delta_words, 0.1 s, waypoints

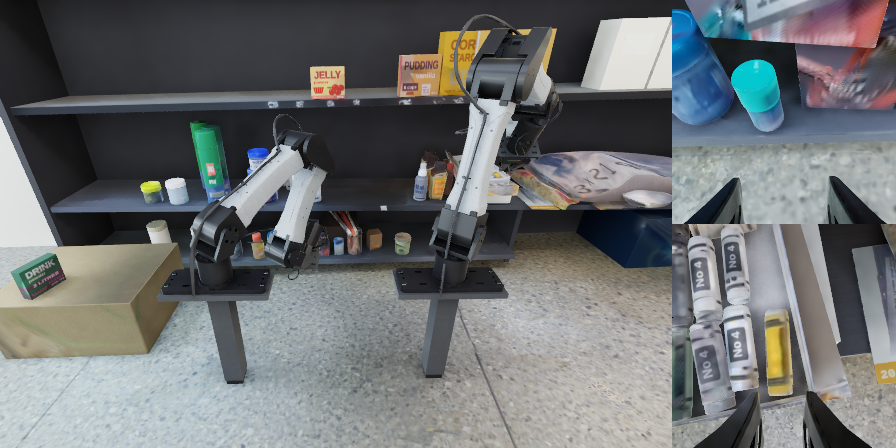R 476 305 930, 9 80 59, 99 -3 -11, 23. L -108 574 886, -9 52 85, 100 9 5, 43. Camera 439, 0 46 89, 100 0 0

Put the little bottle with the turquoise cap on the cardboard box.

R up 1 tipaway 0 close 1 L left 8 down 5 away 13 tipaway 1 ccw 2 tipleft 1 close 1
